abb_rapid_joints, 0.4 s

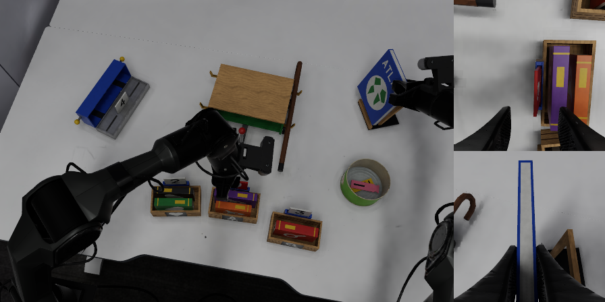R joints -14 121 -98 52 43 -61, 562 -319 184, 67 40 -63, 38 -91 -18, 12. L joints -42 115 -94 -3 65 46, 314 4 127, 5 -15 -99, -100 -6 -4, 37. Camera 30 -37 944, 38 7 -92, 19 -98 0
T_ROB_R: MoveAbsJ [-13.6,120.8,-98.4,51.7,43.3,-61.4], vmax, fine, tool0;
T_ROB_R: g_MoveTo 11.9;
T_ROB_L: MoveAbsJ [-42.4,114.7,-94.0,-3.3,65.2,46.2], vmax, fine, tool0;
T_ROB_L: g_MoveTo 37.4;

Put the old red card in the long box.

T_ROB_R: g_MoveTo 0.0;
T_ROB_L: MoveAbsJ [-42.5,117.3,-96.2,-4.6,67.3,47.3], vmax, fine, tool0;
T_ROB_L: g_MoveTo 38.0;
